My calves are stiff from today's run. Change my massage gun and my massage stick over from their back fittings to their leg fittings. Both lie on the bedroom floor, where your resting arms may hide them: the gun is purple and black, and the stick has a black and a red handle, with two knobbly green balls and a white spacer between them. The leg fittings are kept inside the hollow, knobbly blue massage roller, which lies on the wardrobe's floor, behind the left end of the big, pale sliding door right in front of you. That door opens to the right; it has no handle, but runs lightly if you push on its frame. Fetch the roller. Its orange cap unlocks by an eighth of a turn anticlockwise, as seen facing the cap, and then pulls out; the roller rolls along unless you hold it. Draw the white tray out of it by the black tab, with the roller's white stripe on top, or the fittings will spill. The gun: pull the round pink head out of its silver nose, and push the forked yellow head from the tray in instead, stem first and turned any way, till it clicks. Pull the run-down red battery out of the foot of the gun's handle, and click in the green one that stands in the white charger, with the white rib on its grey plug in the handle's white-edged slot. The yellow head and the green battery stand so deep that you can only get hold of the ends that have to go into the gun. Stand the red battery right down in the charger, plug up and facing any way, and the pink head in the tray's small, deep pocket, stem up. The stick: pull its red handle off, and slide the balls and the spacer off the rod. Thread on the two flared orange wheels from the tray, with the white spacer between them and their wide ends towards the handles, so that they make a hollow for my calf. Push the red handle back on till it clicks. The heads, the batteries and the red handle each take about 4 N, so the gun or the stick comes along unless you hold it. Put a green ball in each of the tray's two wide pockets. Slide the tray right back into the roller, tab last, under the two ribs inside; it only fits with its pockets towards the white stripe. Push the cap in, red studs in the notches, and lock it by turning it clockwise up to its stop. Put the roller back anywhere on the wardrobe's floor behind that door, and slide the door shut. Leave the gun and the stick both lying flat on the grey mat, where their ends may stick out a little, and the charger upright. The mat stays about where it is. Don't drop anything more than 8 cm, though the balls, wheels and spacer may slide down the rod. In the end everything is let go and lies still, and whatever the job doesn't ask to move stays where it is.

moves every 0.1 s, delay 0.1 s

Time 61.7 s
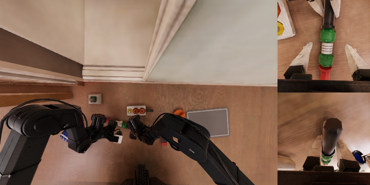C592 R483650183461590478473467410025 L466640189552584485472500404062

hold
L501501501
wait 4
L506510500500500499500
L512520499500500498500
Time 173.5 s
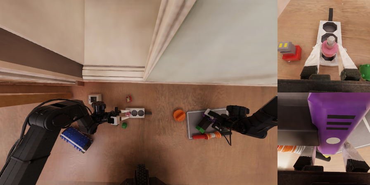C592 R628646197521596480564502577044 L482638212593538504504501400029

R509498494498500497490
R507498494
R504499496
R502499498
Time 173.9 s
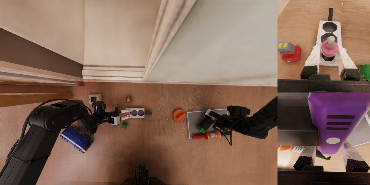C592 R630645196523595479564502576044 L482638211593538504504501400029

hold
hold
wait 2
L499503499501501500490
L499507499501502500490
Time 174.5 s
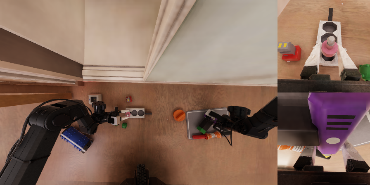C592 R631645195523595478564502576044 L482638211593538503503501400029

L499510499
L499510500
L498507500500500500518
L498504499500500500518
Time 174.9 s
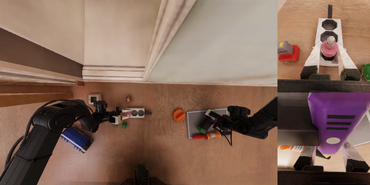C592 R631645195523595478564502576044 L482641211593538502502502400029

L498501499500500500516
hold
hold
hold
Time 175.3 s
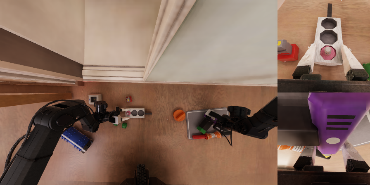C592 R631645195523595478564502576044 L482641211593538502502502400045

hold
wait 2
L488491502499499501500
L476482503498498502500
L480485503498498502500
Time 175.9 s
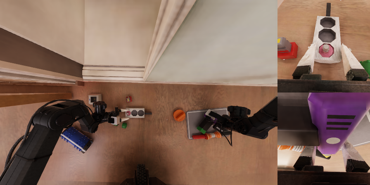C592 R631645195523595478564502576044 L480640210592538502502500400045

L488487511497496505500
L492487513494493507500
L496487517492490509500
L501489521491488510500
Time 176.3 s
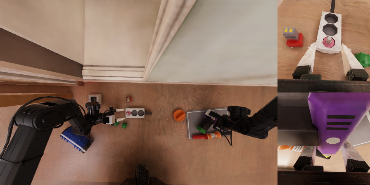C592 R631645195523595478564502576044 L473637213589546505510493401045

L507489521490488509500
L508489520490488508500
L508489520490487508500
L507490518489487509500
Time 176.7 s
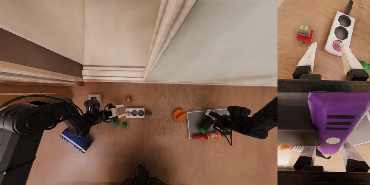C592 R631645195523595478564502576044 L474635220579559512529481406045

L508489516489487508500
L508489516490487508500
L507490515490486508500
L507490514490486507500
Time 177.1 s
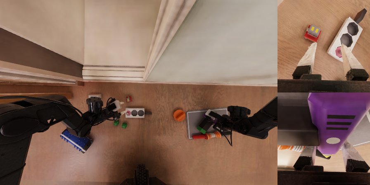C592 R631645195523595478564502576044 L476633225568572516550471418045

L507491513490486507500
L506492513491486508500
L506492513491485508500
L506491512491485508500
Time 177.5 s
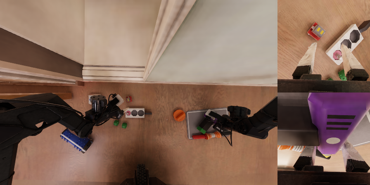C592 R631645195523595478564502576044 L477632228555582516569467436045

L505492511492486508500
L505492510492486508500
R500505499499501497490 L504494509492485509500
R501510498498502495490 L504494508493485509500
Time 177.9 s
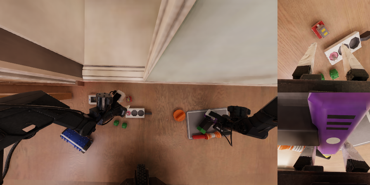C592 R631645195524594478564501576044 L477630230540591514585470456045

R498512499499501497490 L504495508493485509500
R497510500 L504495507493485509500
R498506498500501501527 L504495507494485510500
R500503499500501500527 L504495507494485510500
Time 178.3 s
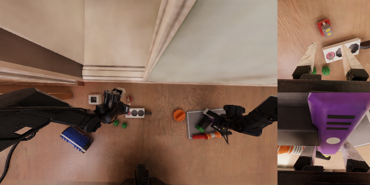C592 R631648195528593476565500576045 L477630231523597511596479479045

R499502499500500500524 L506496506494485509500
R498503501501500501506 L506496507494485509500
R496495503 L506497506495487508500
R494488505 L506500504496490506500
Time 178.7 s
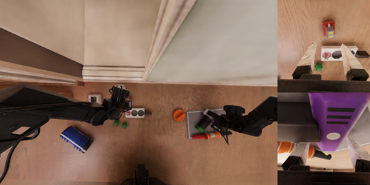C592 R631648194528593475565501576070 L478628234508600506600492502045

R494484506 L506501503497493504500
R496490507 L504501501498496502500
R496492505 L504503501499498501500
R496492504 L502505501499498501500
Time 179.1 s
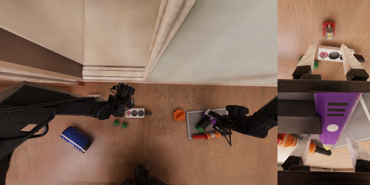C592 R630643195528593476565501576070 L479628235503600503599497511045

R496492504 L502506501
R497494505 L501505500499498501500
R497495504 L501505500
R497495503 L501504501499498501500
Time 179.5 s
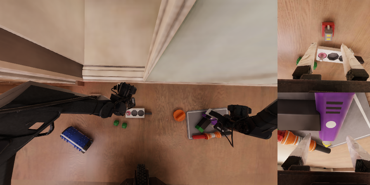C592 R629640197528593476565500576070 L480630235502600502599498513045

R497494502 L501504501
R498495503 L500504501500498501500
R498497502 L500503501
R499500502
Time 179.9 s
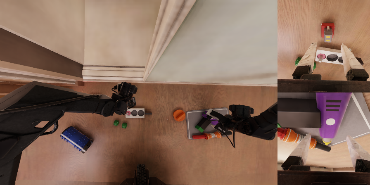C592 R628638197528593476565500576070 L480631235501600501599499515045

hold
hold
hold
hold
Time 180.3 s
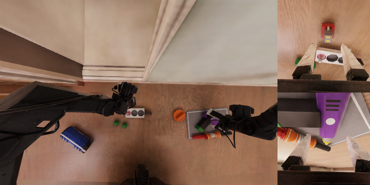C592 R628638197527593476566500576070 L480631235501600501599499515045

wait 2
R484497501500498502493
R470494501501496505493
R459493502501495507495
R475495502501497504500
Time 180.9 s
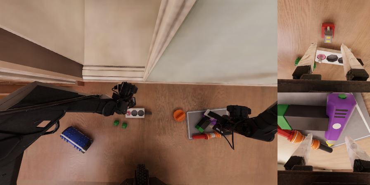C592 R621637197524594477563503577064 L480631235501600501599499516045

R475495502501497504500
R470494501502497505500
R459494501502496507500
R474496501501497504500
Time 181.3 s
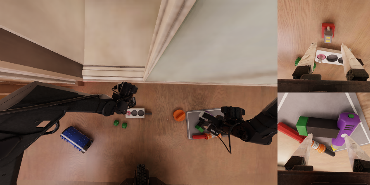C592 R610635197519596479560506580064 L480631235501600501599499516045

R475497500501497504500 L500508499
R470496500502496504500 L499515498499501500500
R459496499502495506500 L498521497
R473497499501497504500 L499515497
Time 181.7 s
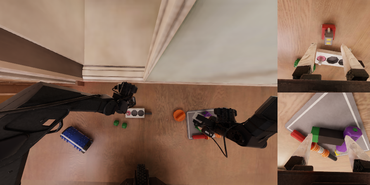C592 R599634197514597482555508583064 L480634235500600500599500516045

R474497499501497504500 L500515497
R470497499501497504500 L501517499
R459497499502496507500 L500521500
R474498500501497505500 L500514498
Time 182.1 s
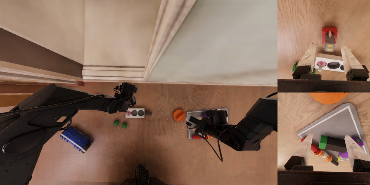C592 R587633196509598484551510586064 L479640235500600500599500516045

R475498499501497504500 L501507498499500500460
R470498498502497504500 L501502499500500500460
R459498497502496506500 L501500501500500500466
R474499497501497504500 L501500500500500500481
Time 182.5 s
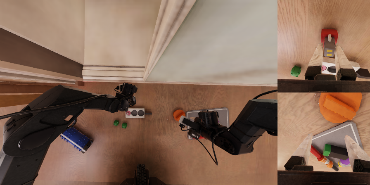C592 R576632197504599487547510588063 L480643235500600500599500516019

R474500497501497504500 L501500500500500500481
R470500496501496504500 L501500500500500500481
R459500495501495507500
R474500497501497504500
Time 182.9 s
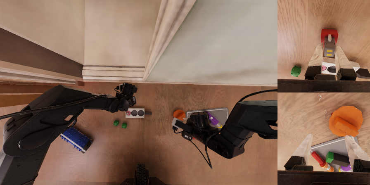C592 R565632196498599488542511590063 L480643235500600500599500516019

R474501498502498504500 L497490500
R469501498502497504500 L495480500
R459501496502496507500 L493472499499501500490
R474501497501497504500 L497477505
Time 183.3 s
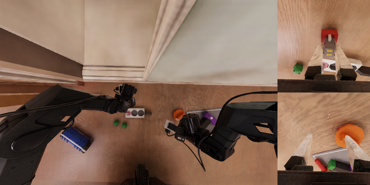C592 R553632195493599491537512592063 L478640233499600498599501515020

R475501497502497504500 L489481506500500500490
R469502497503497504500 L481484503499501501490
R459501495502496506500 L476482501498502502490
R473501496501497504500 L483487503
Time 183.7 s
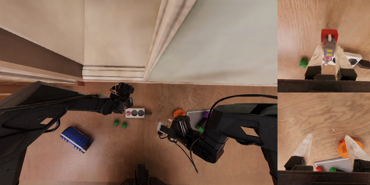C592 R542632194487599493532511594063 L474634233498600497599502514020

R474501497502497504500 L479490505498501502490
R470502496502496505500 L470492503497502502490
R460502495502495507500 L460492502497502503490
R474502496502497504500 L473493503
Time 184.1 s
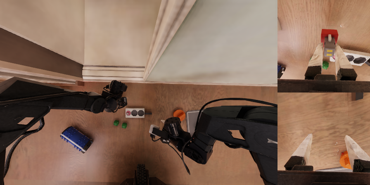C592 R533632193482598495529510595063 L467632234496600495599504511020

R474502496502497504500 L474492504498501502490
R469502495502496505500 L470493502497502502490
R460502495503495506500 L460493502497502504490
R474501496502497504500 L473494502498501503490
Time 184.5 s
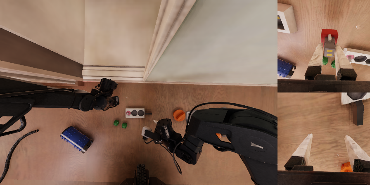C592 R521632193476597497524509597063 L456630234493599491599508509020

R474502494501496504500 L475493502498501502490
R469503495502495505500 L470493501497502502490
R460502494503495507500 L459492502497502504490
R474501494502497505500 L473493502498501502490
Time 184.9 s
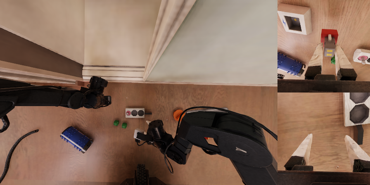C592 R508633191468595499518507598063 L443629235489599487599512505020

R475502494502497505500 L476493502498501502490
R469503495503496506500 L472494501497502502490
R460502494503495507500 L462494501497502504490
R473501494502496505500 L474495501498501503490
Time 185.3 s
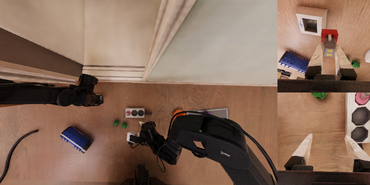C592 R497634190461592501513505599063 L433628235485598484599515502020

R476503494502497505500 L481497500
R476505496502497505500 L483499500498501501490
R474505496502497505500 L480500500
R478503495502497504500 L484500500499501502490
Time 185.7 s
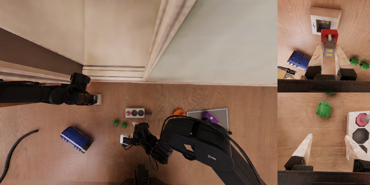C592 R487634189455589502508502600063 L425627235483597482598518500020

R483505495501498503500 L490502501
R487507495 L494503501
R490507497501499501500 L497504501
R492505498 L498504501
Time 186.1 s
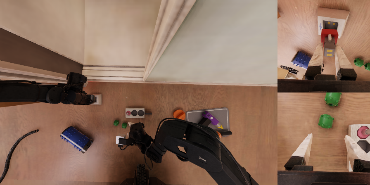C592 R481636188452588502506501600063 L421628235481596482598519499020

R493504497 L498504500
R493503497500499501500 L498503500499501500490
R493503497 L498503501
R494504498501498501500 L498502501
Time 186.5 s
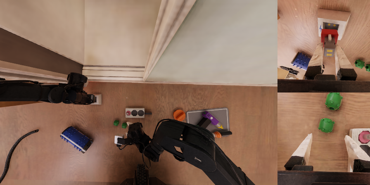C592 R478638188451587503506500600063 L420629236481597482598519499020

R494503498 L498502500
R497502498
R498501498
hold
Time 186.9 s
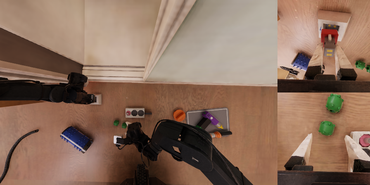C592 R477639188450587503505500600063 L420630236481596482598519499020

hold
L498503499
L498508497499499500490
R494511497 L498511497
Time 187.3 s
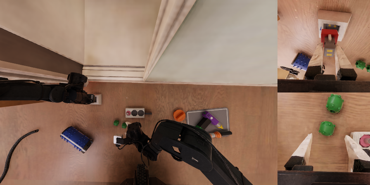C592 R477639188450587503504500600063 L420631236481596481598519498020

R489521497 L500512498
R486528497 L503508501500500499490
R487531497 L505505504
R493521498499500500460 L504503504503500497490
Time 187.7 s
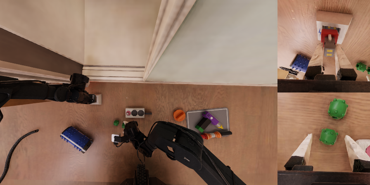C592 R472645187449586502504499600063 L420634235482596480598518499020

R498510498499500500460 L502502502505500495490
R501503499500500500460 L500501499506500494490
R501501501500501500462 L498500497506500495490
R506487505500500499462 L498500498506500494490
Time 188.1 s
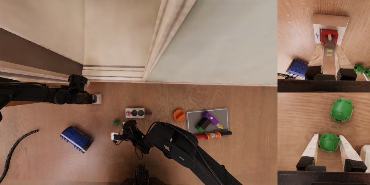C592 R470649187449586501503500600039 L421636236487598485599513499020

R509474509500499499462 L498500497506500494490
R506476510 L499500498504500496490
R506475522502499501490 L499500497504500497490
R513476525501498499490 L499501498505500496490
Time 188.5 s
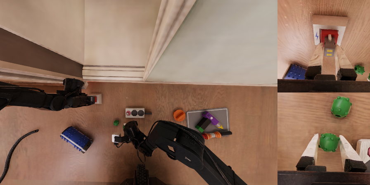C592 R473643187451587499501501600039 L420637235495600493600505500020

R514478524 L498501497504499496490
R515480528501499499490 L498502498502500497490
R520482529 L498504498501500498490
R521483530501499499490 L499504498
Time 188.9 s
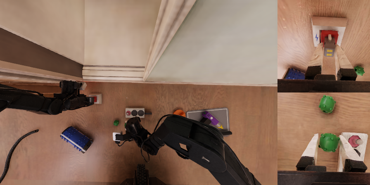C592 R477636194451587499498501600039 L420637235500600498600500500020

R520488531501499500490 L498506498
R516492527501498500490 L498507497
R516495523 L498507496
R511496517 L499505496
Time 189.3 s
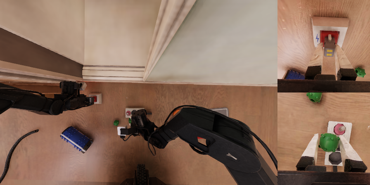C592 R485632204452588497495500600039 L419639235500600499600500500020

R507501512500499500490 L500504497
R505506508 L500504498
R505508508 L500504498
R504507507 L500503498
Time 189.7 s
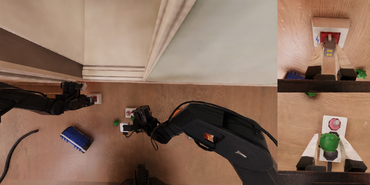C592 R488633207453588497494501600039 L419640235500600499600500500020

R503506505 L499503498
R502505504500499500490 L499503498
R502506503 L499503498
R503506504 L500502498
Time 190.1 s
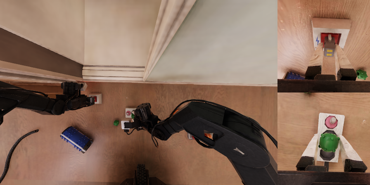C592 R488635209453588497494500600039 L419641235500600499600500500020

R502505503 L500502499
R501502502
hold
hold
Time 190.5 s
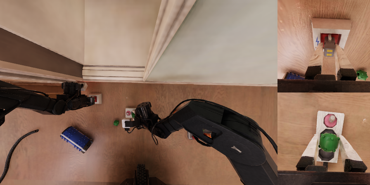C592 R489636210453588497493500600039 L419641235500600499600500500020

hold
L500500499501500500526
L500500499501500500526
L500500499500500500522
L500500499500500500506
hold
